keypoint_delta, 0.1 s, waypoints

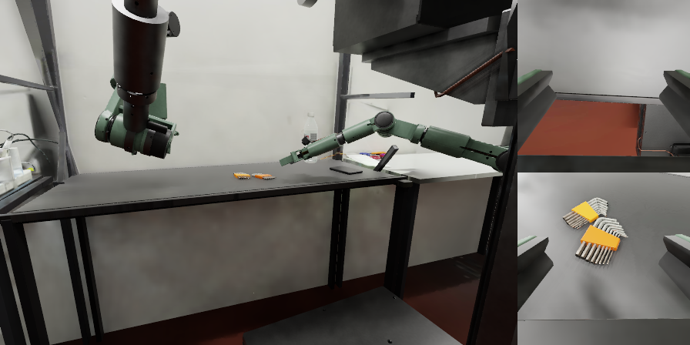R 91 166 876, -83 44 34, 42 11 90, 75. L -305 114 723, -2 100 -1, 94 2 35, 75. Camera 226, 0 23 97, 100 0 0

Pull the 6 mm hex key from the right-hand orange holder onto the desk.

R474500500502505514512499510 L500500500500500500500500500
